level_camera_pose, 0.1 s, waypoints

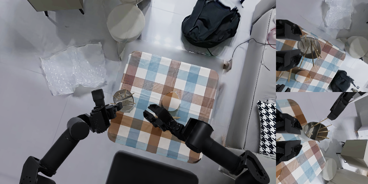R 63 1266 107, -56 69 46, 68 5 73, 16. L -114 1258 131, 19 91 37, 95 -26 16, 25. Camera 1520, 1 99 16, 100 -1 0
R516817277444569546568505573016 L472814283519591537595474516025

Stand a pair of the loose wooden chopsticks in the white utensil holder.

R525815273445569547569505572050 L476814279517593534592473529025
